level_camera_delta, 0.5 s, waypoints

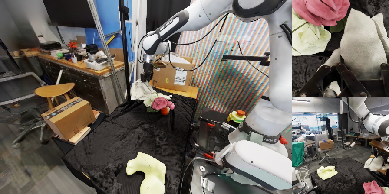R 6 383 710, -12 97 -20, -54 -23 -81, 51. Camera 616, 1 57 82, 100 -2 0

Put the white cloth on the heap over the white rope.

R599494577497459501462
